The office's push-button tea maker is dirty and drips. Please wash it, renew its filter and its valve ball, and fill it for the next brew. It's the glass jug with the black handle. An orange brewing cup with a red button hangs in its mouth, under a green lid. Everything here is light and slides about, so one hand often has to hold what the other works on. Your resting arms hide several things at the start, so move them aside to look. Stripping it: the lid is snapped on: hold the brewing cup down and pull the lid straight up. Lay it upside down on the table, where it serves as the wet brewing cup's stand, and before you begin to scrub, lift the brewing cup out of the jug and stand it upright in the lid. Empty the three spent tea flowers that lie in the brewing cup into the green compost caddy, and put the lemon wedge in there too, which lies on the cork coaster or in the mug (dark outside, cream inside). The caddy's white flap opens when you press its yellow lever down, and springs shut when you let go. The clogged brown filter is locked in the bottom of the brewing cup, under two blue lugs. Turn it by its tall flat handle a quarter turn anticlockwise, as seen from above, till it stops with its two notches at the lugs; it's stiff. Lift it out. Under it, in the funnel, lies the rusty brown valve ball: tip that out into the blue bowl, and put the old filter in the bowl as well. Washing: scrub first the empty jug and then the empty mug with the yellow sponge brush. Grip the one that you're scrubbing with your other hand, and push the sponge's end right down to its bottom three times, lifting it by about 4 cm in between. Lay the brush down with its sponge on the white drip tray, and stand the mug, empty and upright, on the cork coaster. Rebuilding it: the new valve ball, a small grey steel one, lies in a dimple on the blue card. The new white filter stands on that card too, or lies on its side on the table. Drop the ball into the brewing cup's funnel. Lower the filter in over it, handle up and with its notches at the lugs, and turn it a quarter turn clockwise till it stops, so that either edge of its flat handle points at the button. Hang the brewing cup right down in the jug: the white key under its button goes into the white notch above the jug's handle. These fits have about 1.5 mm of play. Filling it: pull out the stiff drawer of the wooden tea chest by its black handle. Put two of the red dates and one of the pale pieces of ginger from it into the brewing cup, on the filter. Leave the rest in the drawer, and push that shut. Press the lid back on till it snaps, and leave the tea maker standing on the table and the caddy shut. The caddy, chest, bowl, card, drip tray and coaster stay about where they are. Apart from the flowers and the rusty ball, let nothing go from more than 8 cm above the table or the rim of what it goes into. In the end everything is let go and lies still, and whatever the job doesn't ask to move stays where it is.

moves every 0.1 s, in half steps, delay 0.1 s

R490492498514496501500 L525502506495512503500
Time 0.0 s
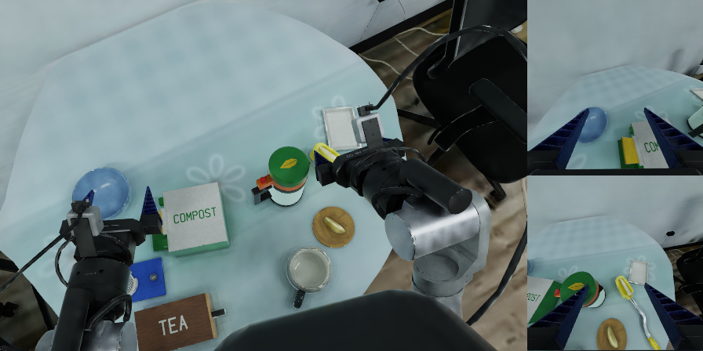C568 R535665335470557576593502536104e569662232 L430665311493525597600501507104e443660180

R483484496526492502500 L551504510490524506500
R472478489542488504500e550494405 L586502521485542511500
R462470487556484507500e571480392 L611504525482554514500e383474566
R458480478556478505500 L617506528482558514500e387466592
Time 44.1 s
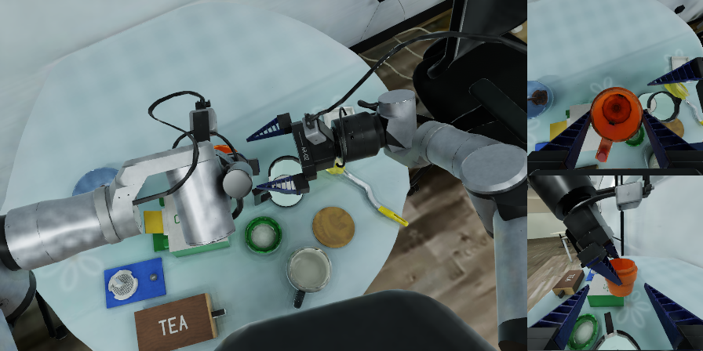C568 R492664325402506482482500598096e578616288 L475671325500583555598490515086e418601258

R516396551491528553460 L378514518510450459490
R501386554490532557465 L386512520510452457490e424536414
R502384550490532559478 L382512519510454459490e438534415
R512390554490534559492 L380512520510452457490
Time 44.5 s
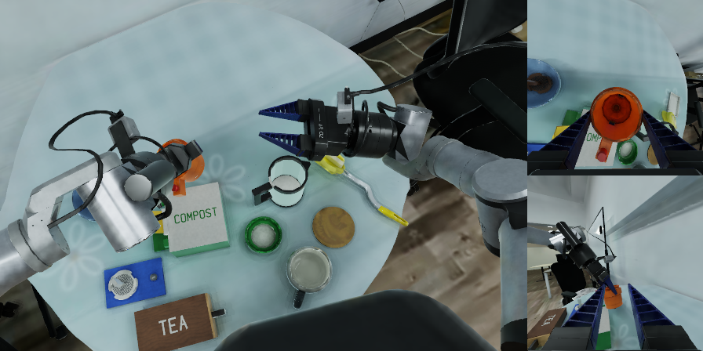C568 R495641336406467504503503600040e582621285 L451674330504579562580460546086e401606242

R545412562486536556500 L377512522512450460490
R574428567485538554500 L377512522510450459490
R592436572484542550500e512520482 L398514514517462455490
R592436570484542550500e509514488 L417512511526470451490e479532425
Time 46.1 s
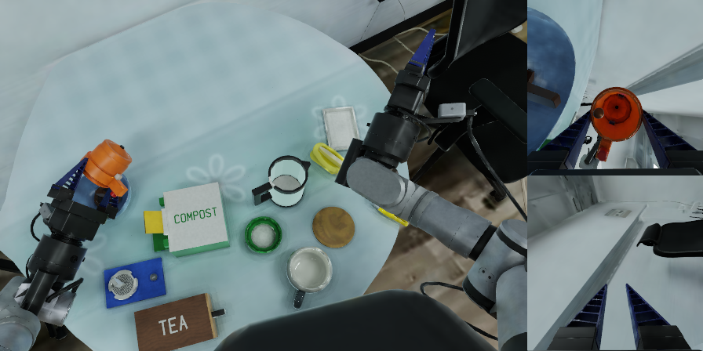C568 R580635375546459579536590526036e589640268 L413679329530489595459409502086e408639225

R592592479467530533500 L497494503
R579600470465526535500 L501494502
R566608456462524536500 L502496500
R553608449464522537500 L504496501
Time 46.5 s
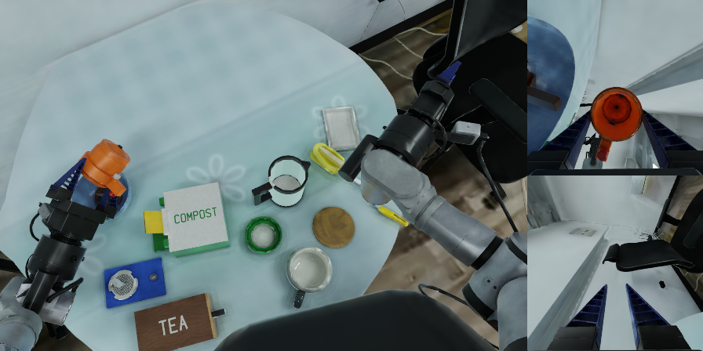C568 R599656370569494572514599495036e591642264 L412679329529489595459409501086e409640226

R546612445464520539500 L502496500
R547612443462520538500e506518468 L502496500
R525608432461516542500e505520462 L502496500
R503608420460512548500 L502496500
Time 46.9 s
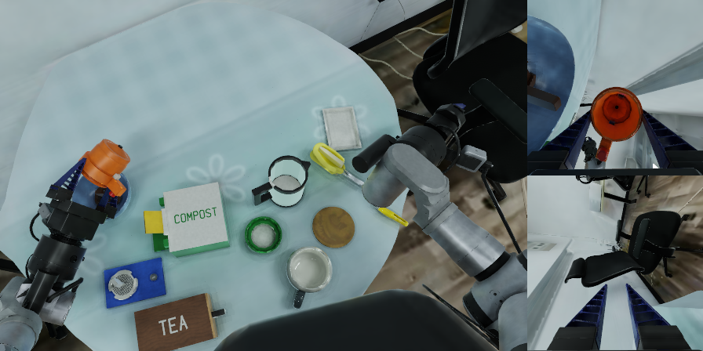C568 R608680358574534557483593467036e593645259 L412679329529488595459409501086e409640226

R487600417461508550500 L502496500
R481596415461508550500 L502496500
R462574411465502553500 L502496500
R442554410467496558500e514512452 L502496500
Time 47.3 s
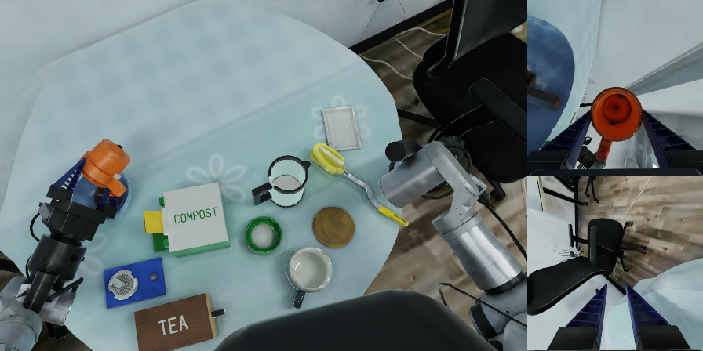C568 R604702339555575537449565444036e596647251 L412679329529488595459409501086e409640226

R430532413471490561500e514512450
R422518415475490562500
R420482421484484560500
R413456426489478561500
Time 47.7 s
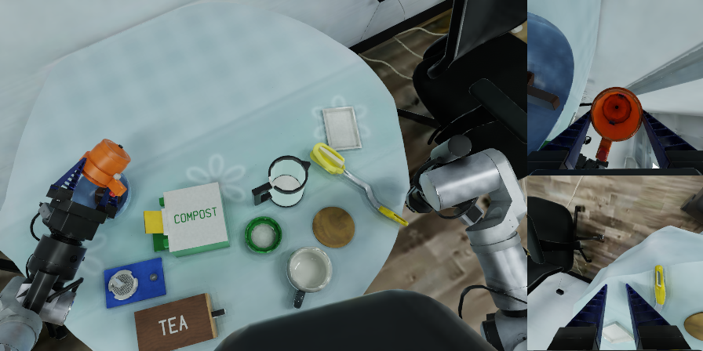C568 R587708321512597521434524428036e599649242 L412679329529488595459409501086e409640226

R435454445495484546500
R454466460498488534500e526486469
R477484478500494518500e523486483
R503498495
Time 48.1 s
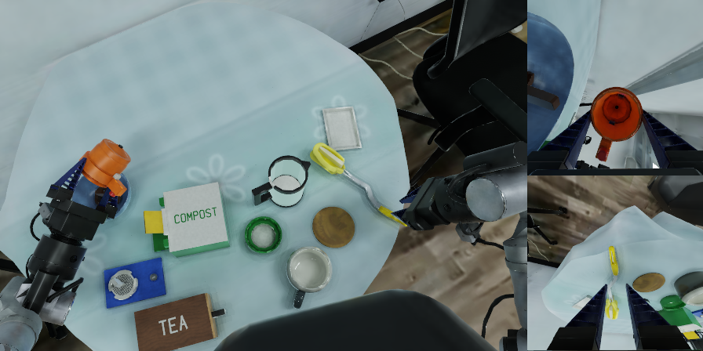C568 R573700310478596516439500420036e603648234 L412679329529488595459409501086e408639226

hold
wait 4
R501520502500496500500 L505500505488500514490
R501538502500494500500 L508500508475500527490
R495556503498496500500 L519496509460502540490
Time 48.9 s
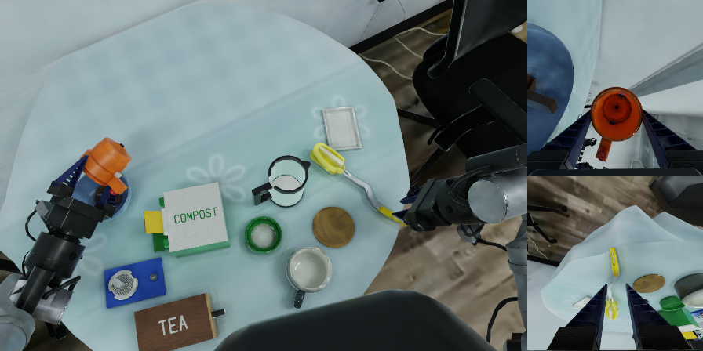C568 R573702310477596517441500419036e604647234 L412679331529496596467406506086e403634224

R490564506e489508503 L532500512451502548490
R491538502e497502505 L531486508470504530490
R496522501 L531482509473504526490
R499510504 L512502503473502526490
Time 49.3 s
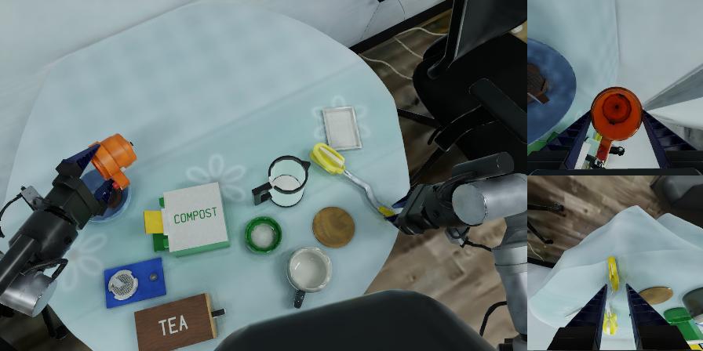C568 R572712311477596516442500419036e602649233 L415680333525531592495406534086e391617217

R495518503 L522482511477504525490
R495512503 L513496505475500529490
R496504499 L508488502489500512490
L498494500e498494500
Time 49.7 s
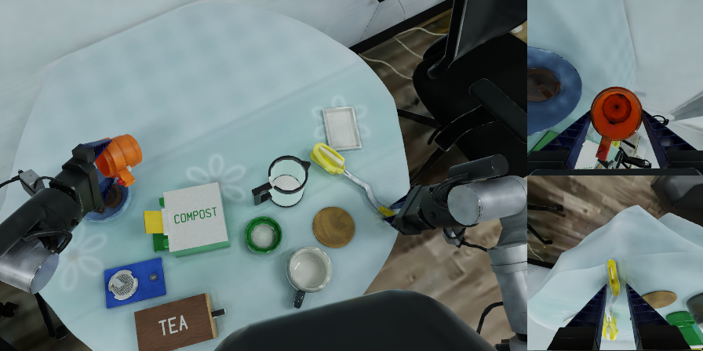C568 R572715311478596516442500419036e601649234 L418678334518551584513414549086e390615215

L497506495
hold
hold
hold
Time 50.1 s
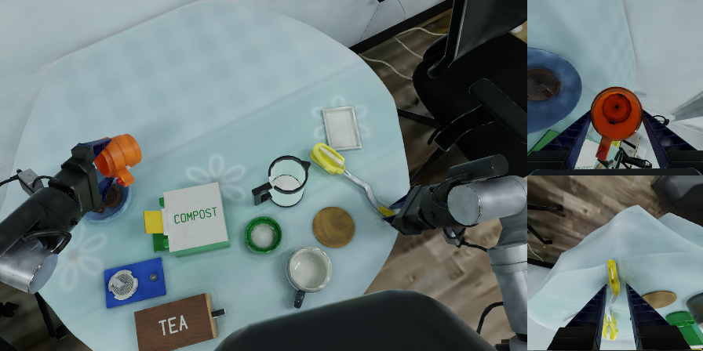C568 R572714311478596516442500419036e601649234 L418678334518551584513414549086e390615216

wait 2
R500500500500498500464 L515494499479504526490
R500500500500498500464 L531484501461510552490
R500502500500500500479 L575452496477530554490
R500502500498500500493 L602448477493550548490
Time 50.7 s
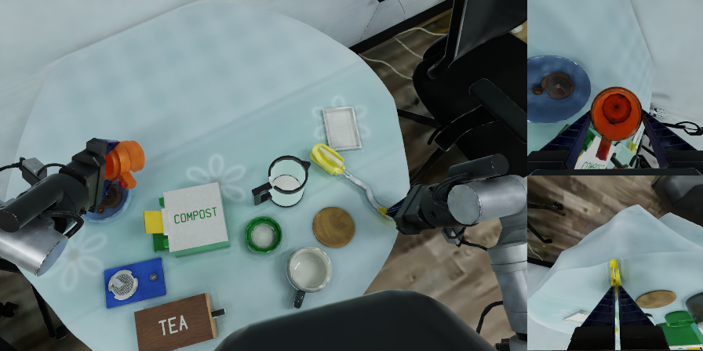C568 R571714311477596516442500418007e601649234 L421677333509567573535429561086e391613220

R500502500498500500493 L610480453496558540490
R502502500500500500493 L613484451502560533490e503494511
R502484499 L613494449503560532490e506504516
R502466499 L613496451505560532490
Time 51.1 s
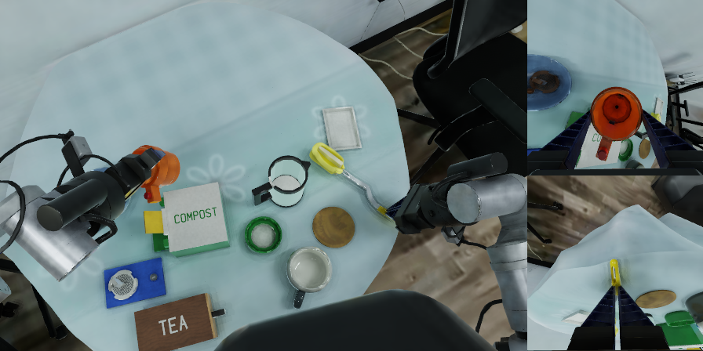C568 R571714312477596515443499418007e602649235 L444672324517572567576447538086e392608226

R502440500 L613498451504560534490
R501422502 L613498449502560533490
R504418544515498496493 L613502449502562533490
R505426581529496491493 L611506449502560533490e543516560
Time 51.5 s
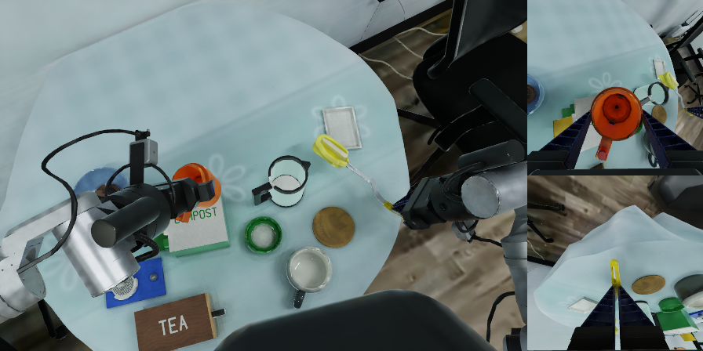C568 R572701313478596517443501418007e604646237 L467672313527576559595468498086e396609234

R504440610540496489493 L609524448502560533490e555530563
R505452625544494488493 L609540450505560532490
R503454622545494486493 L593564455503552530490
R502448620545494484493 L581578462502546527490
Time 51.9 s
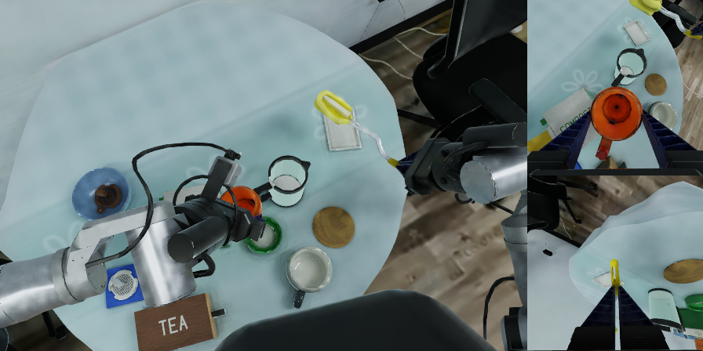C568 R573689336485589543447530421007e604645243 L490678303532582548589491456086e407614246

R496434612545490484493 L545576476500526516490
R491424605545488484493 L519566490500510508490
R492416601545488482493 L501560496
R491414599546488480493 L501554496
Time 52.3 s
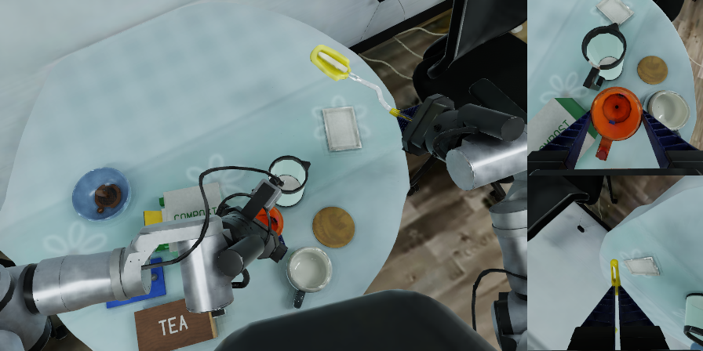C568 R573674360491571570458561433007e601645249 L499692299531584544581501441086e416621251

R483406588548486481493e475506525 L496542499e504530484
R473398576546484478493e474506523 L497534497e503526486
R469392569546484478493 L498518500498500500518
R464388563548482479493 L498506500500500500518
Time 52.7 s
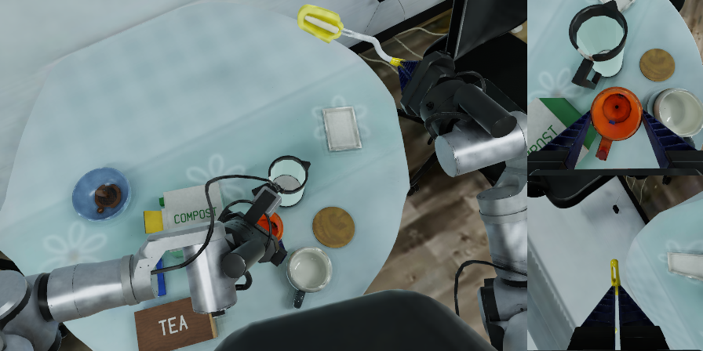C568 R568652378491544590477587456007e597645254 L499699299531585543581500441088e417626249

R457390549547480476493 L499502498500500500513
R451388540548480472493 L499504496
R441386525550478471494e496486524 L492488490
R433390513548476471494e503480523 L486472480
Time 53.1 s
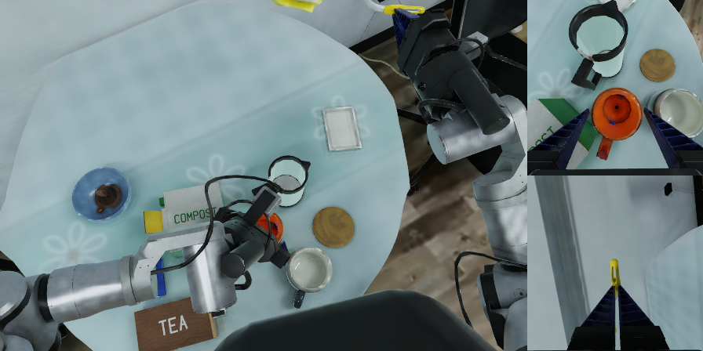C568 R559628388482511598500599489007e598641260 L498699299532584543581500441103e416625249

R426394501548474471493 L484446482507500496500
R421398493549474469494 L483428484514500491500
R413412477549472467494 L503452521535498475500
R408422461550470465494 L527484558552496463500
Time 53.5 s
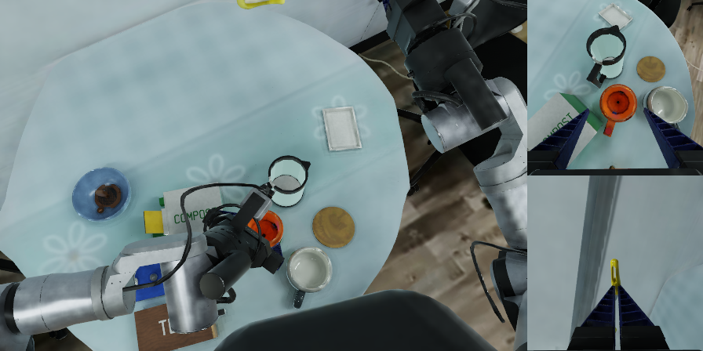C568 R542605387462482591521594528007e601633265 L496687298537577553581501441103e411624244

R409440451546470462494 L529510558551494461500e504610396
R408450445546468462494 L530514565551492459500e538624386
R411470435544466461494 L516520551539492468500
R415488428543468459494 L508522537526494477500
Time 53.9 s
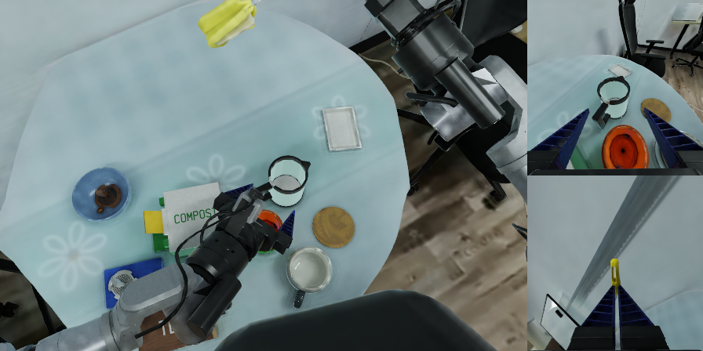C568 R523591375435466569532569564007e606619271 L504684313552536578583501444103e412642225

R422506424543466457494 L499514520511496488500
R429516421541464456494 L493516504
R445538421537466456494 L498504501
R454550417536464455494 L500504500
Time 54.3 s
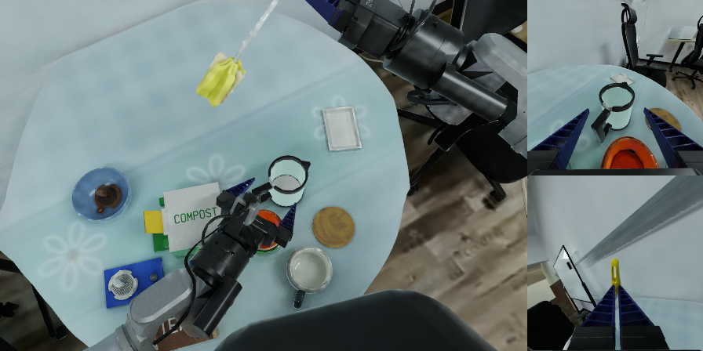C568 R506593358412474539529534589007e607607275 L505685317553525581584499446103e418651217

R470566419534462455494 L500504500
R484570422532462454494 L500504500
R507584428528462451494 L500504500
R521592429526462451494
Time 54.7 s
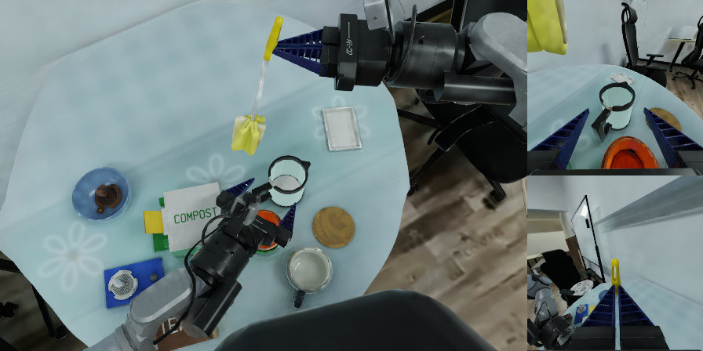C568 R501607340400501507507503600007e606598278 L504686317553525581584499446103e418651217

R523574448520472462494
R518552461513478470494
R511526482508490485494
R505506497
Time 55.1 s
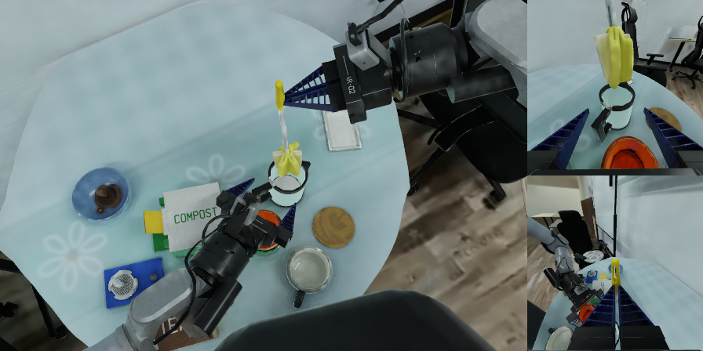C568 R504621330404527490487491599007e604594279 L505686317553525581584499446103e418651217

hold
hold
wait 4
L511506515500498500500
L524512530
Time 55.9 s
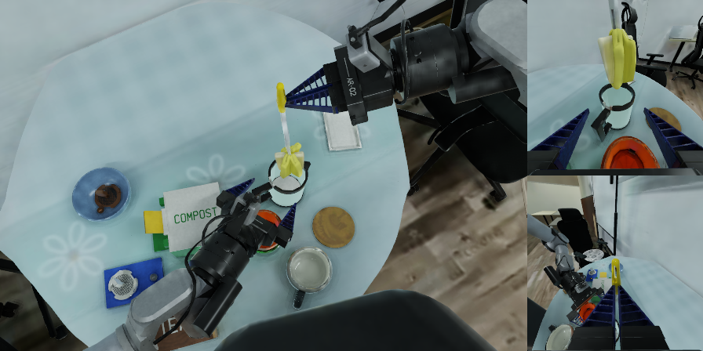C568 R505621329404527490487490599007e605593279 L505686317552525581584499446103e419651218

L532514545
L534518554501498502500
R502512499504500501494 L528514544
R505524497510500502494 L517510531
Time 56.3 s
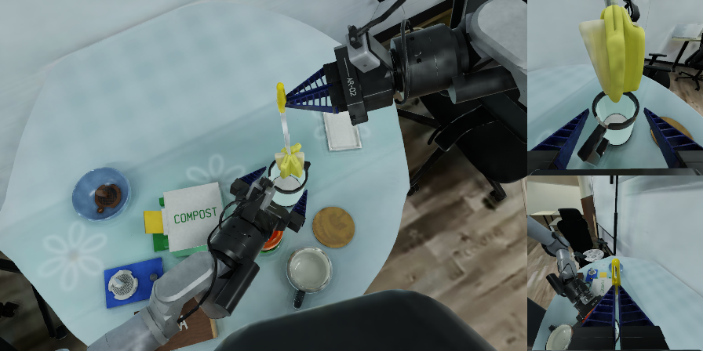C568 R505622329404527490487489599007e605594279 L512689326551526582585499447103e427653224

R505554497508500502494 L506504518500500500472
R503578497504500501494 L501500506500500500472
R501594496 L500498502500500500484
R502596500 L500498500500500500488
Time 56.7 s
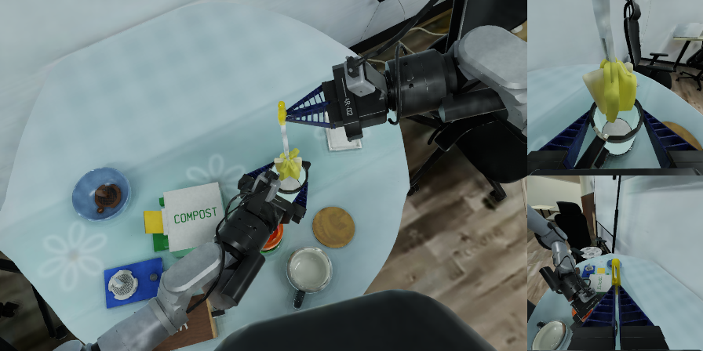C568 R505633329404526491486484598007e605599278 L513690329551526582585499447088e430653227

R502596500 L500498500502500500488
R502596500 L500498500502500500488
R500572500
R500550498
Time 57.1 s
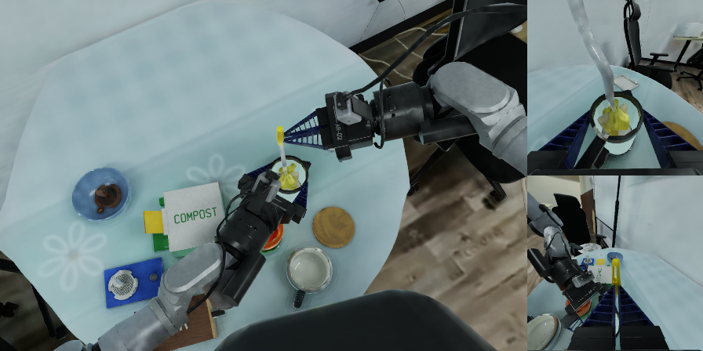C568 R505652329404526491487484598007e603609278 L513690329551526582585500447088e431653227

R502530500
R502526499
R503524497
R505522495
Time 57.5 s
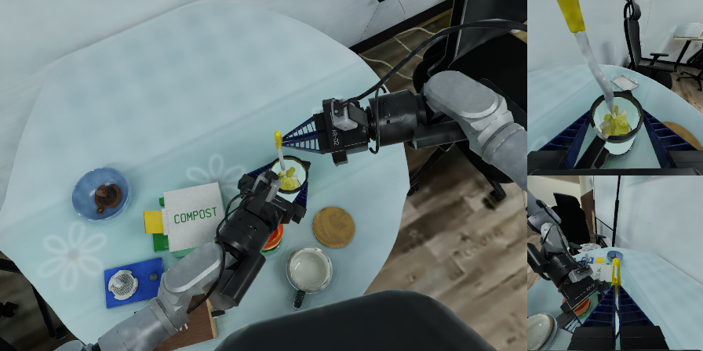C568 R505656330403525492487483598007e601612279 L513690329551526582585500448088e431654227

R507522496
R507522496
R507522496
R507522496
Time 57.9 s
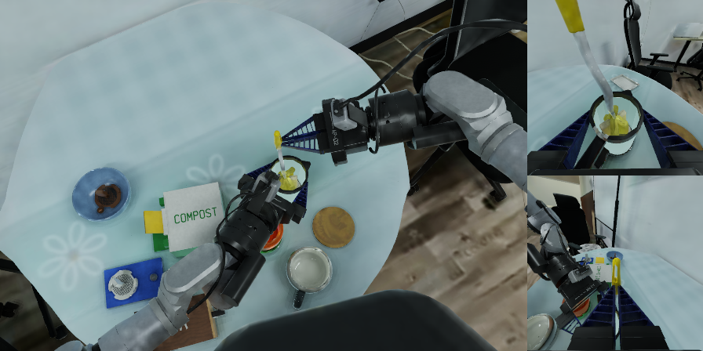C568 R504656330403524492487483598007e601612279 L513690329551526582585500448088e431654227

R507522496
R506522493
R506492493
R507462496
R503442497
R496434499
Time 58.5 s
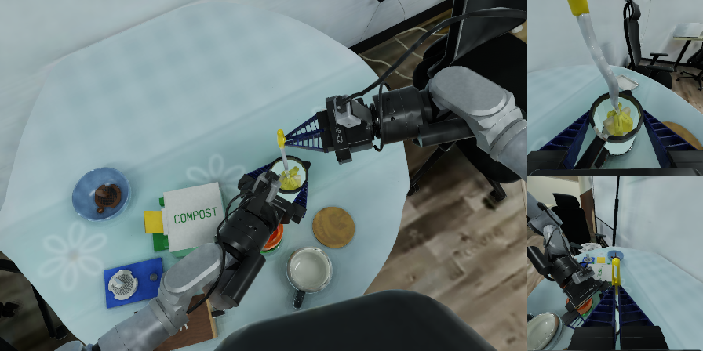C568 R506652329404527492487485598007e603609278 L513690329551526582585500447088e431654227

R496462499
R498486500
R499528498
R500556500
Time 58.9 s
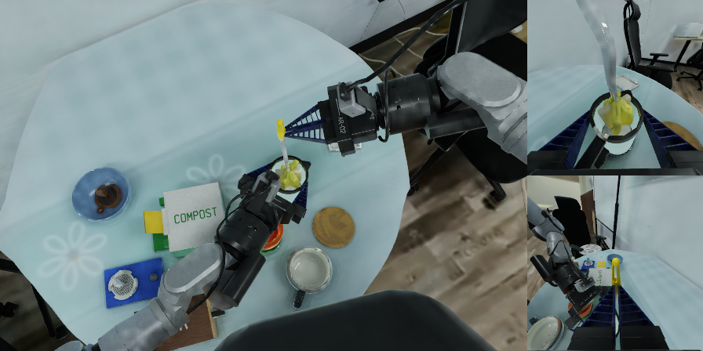C568 R505645329404526491487484598007e604606278 L513690329551525582585500447088e431654227

R500568500
R502560499
R500534498
R502514499
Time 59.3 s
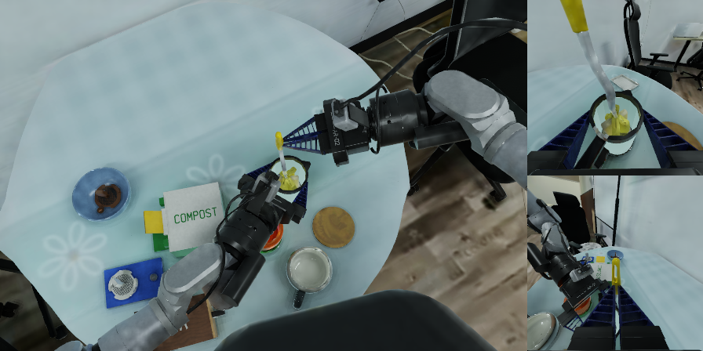C568 R505656329404526492487484598007e601612278 L513690329551526582585500447088e431654227

R505488497
R505462497
R500444498
R496436499
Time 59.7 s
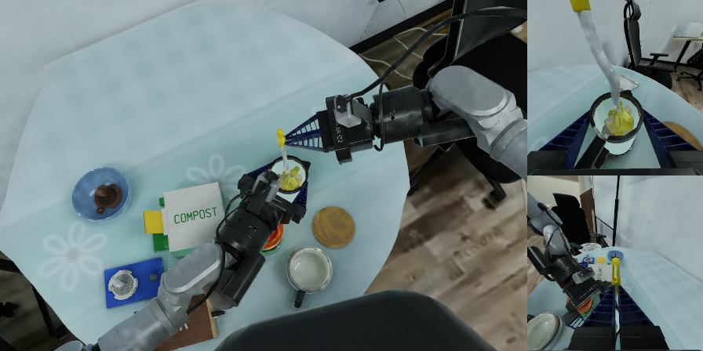C568 R506651329404527492487485598007e603609278 L513690329551526582585500448088e431654227

R496462499
R498486500
R499528498
R500556500
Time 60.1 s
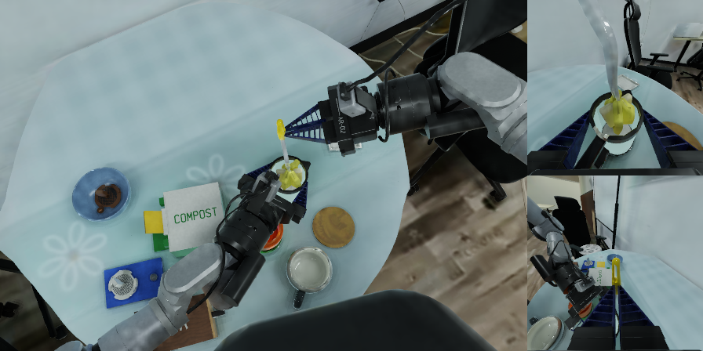C568 R505645329404526491487484598007e604607278 L513690329551526582585500448088e431654227

R500568498
R502560499
R500534498
R500514498
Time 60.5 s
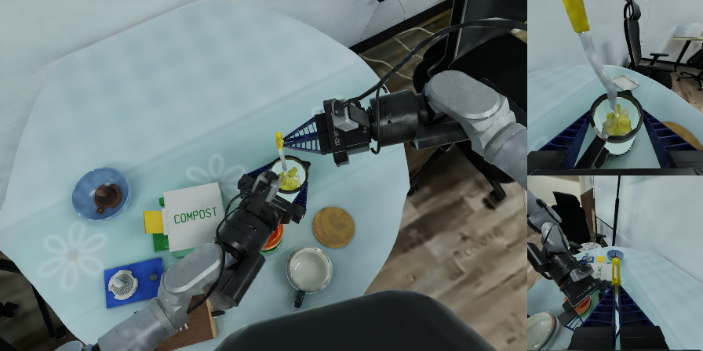C568 R505656329404526492487484598007e602612278 L513690329551526582585500448088e431654227

R505486497
R505458497
R500410500
R496376499
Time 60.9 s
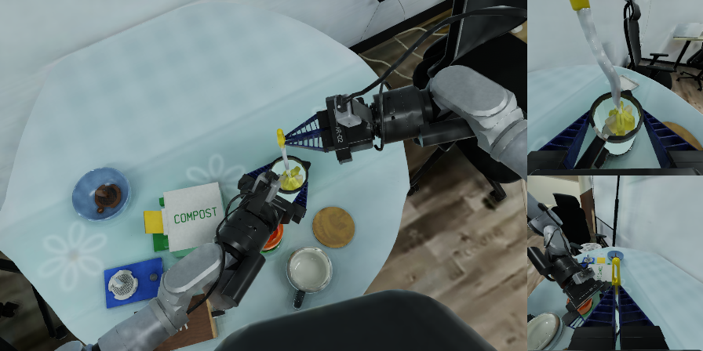C568 R506650329404527492487486598007e603608278 L513690329551525582585500447088e431654227

R496362499 L498502500500500500516
R497366497 L498502500500500500516
R497394497 L498502500498500500511
R497422497 L499504498
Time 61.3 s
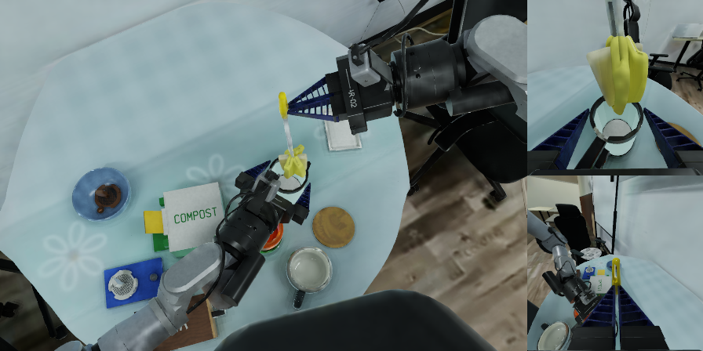C568 R506624329404527492488485598007e607596277 L513690329551525582585500447102e430653227

R499462498 L489500485
R499486498 L480498471
L469494449
L463488433
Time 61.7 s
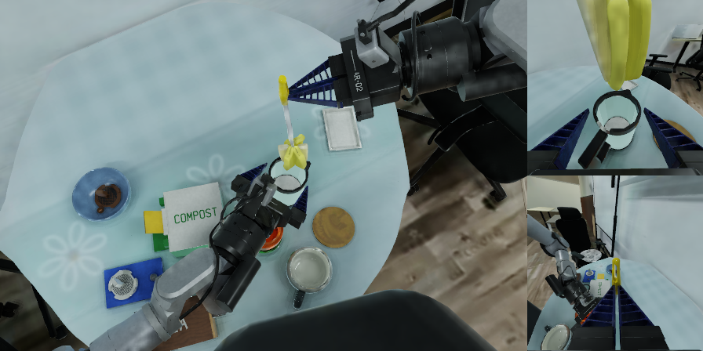C568 R505616329404526492487484598007e607592277 L511688325551525582585500447103e426652224

R504508474500496500494 L472490411495512503460
R510514451500492500494 L487494394495522505460
R516524415500486500494 L506500382492534508460e425448480
R518528391500482500494 L523506370487544511463
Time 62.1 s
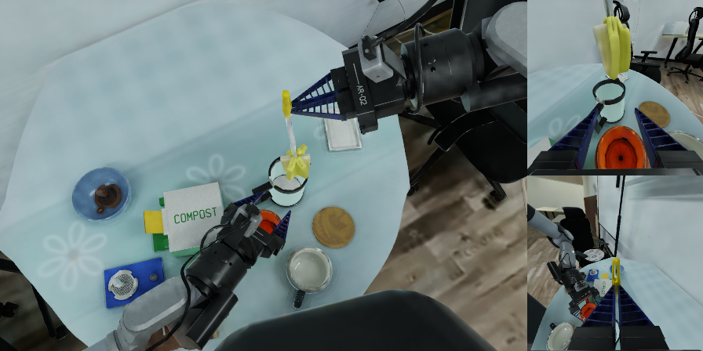C568 R507618322404526488483484597007e610592274 L506686307559529575578501438063e412646217

R519532379499482498494 L524504374488546514475
R519530379498482500494 L525508372491546512490
R521530380498482500494 L524528376489544512500
R520532381498482500494 L520546381489542512500
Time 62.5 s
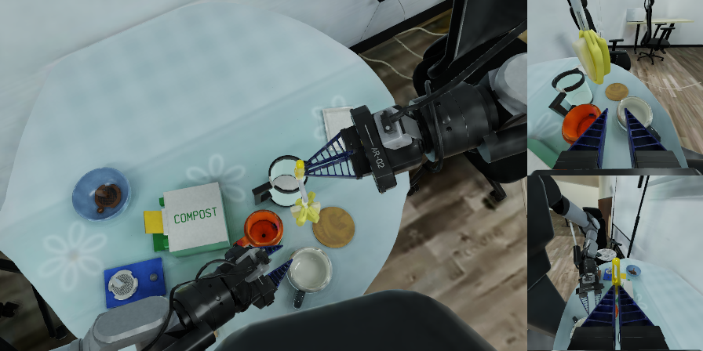C568 R511624298407527475470484594007e618588265 L511687280577539550554502416032e401633221

R517524405500486500494 L513550413493532511500
R513518429498490500494 L506550442494520509500
R505510464 L500532473495508505500
R500504490 L496514493
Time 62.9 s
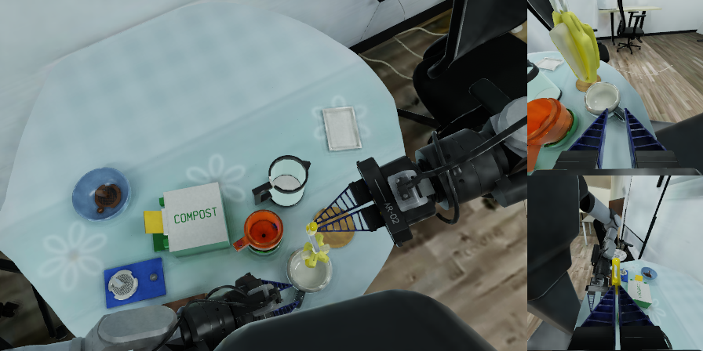C568 R514628280409527467462484591007e622584258 L515695264583546531535500406032e400629226

L496506501
L496506501
L496506501
L496506499
L496506499
L496504499
L496504501
L496504501
L498504500
L498504500
L498504500
L498504500
L498504500
L498504501
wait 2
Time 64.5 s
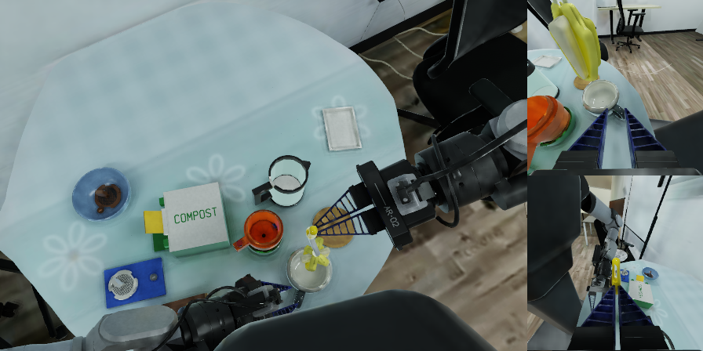C568 R514629280410526467462484591007e622584258 L514696263583547531535500406032e401629227

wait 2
L517510504500506500500
L537520509500510500500
L550526516502508500500
L555532519
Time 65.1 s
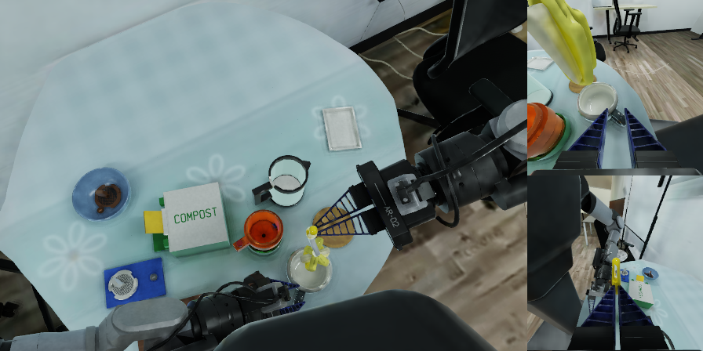C568 R514629279410526467462484591007e622584258 L519699265584547527531499405032e404631231

L545528517
L530522513
R501510502 L513512507500500500468
R505520503499500504494 L501504502500500500468
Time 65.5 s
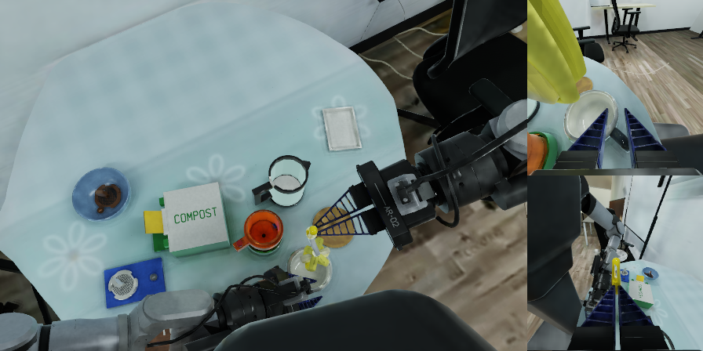C568 R514629280410526467462484591007e622585258 L528704267584547526530500405025e412636236

R509534506496500507494 L498500501500500500483
R512544511492500506494 L498502500500500500492
R508562508495502505494 L498502500500500500492
R505574505 L498502501500500500492
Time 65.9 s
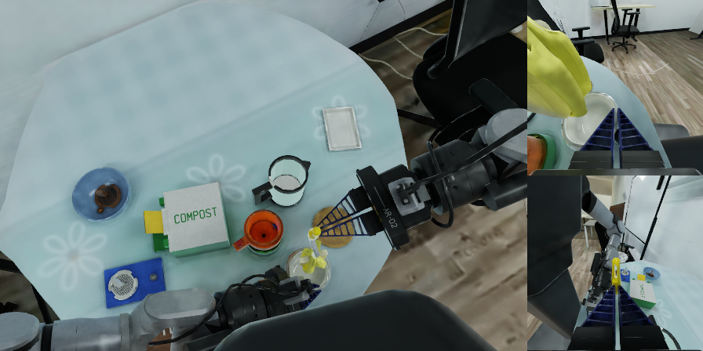C568 R516637281409522465462485591007e621591259 L528704267585546526530500405009e413636236

R501576502
R499572504
R500556502
R501540502
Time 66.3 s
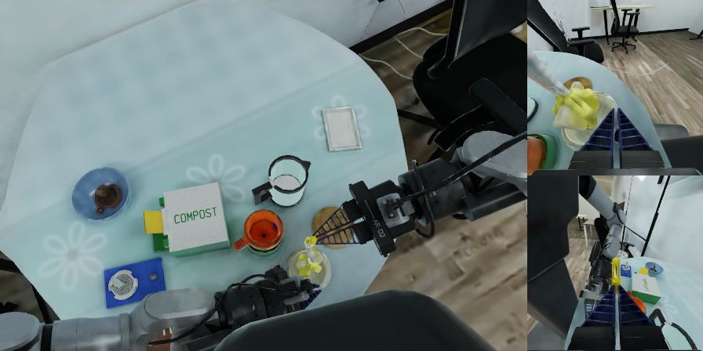C568 R516652281408521466462485591007e620601261 L528704267585546526529499404009e413636236

R501526504
R500520502
R500512500
R504512499
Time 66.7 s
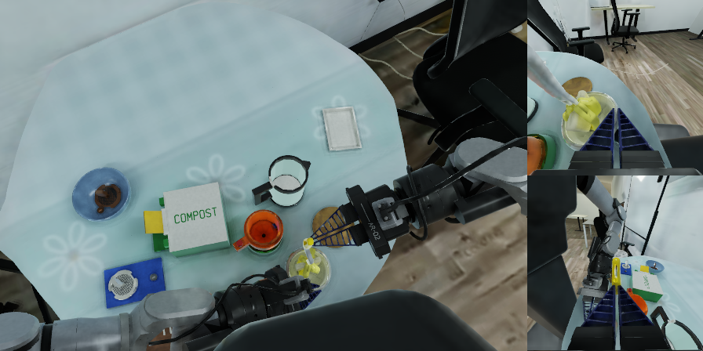C568 R516656281408520466463485592007e619605262 L528704267585546526530499404009e413636236

R504510499
R504510501
R504510501
R504510501
R504510501
R504510501
R504486501
R504460501
